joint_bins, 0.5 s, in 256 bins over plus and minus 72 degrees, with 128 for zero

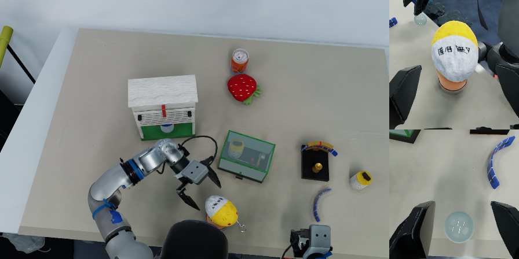R joints 3 -123 85 -38 82 -56 -4, 142 -293 69, 73 2 -68, 2 -100 -1, 65. L joints -72 57 -60 2 -49 6 -79, 208 -11 154, -55 -68 -49, -78 62 2, 81. Camera -34 12 1058, 44 3 -90, 7 -100 1

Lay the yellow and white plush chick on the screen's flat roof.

129 134 136 137 118 120 126 204 128 128 128 128 128 128 128 254
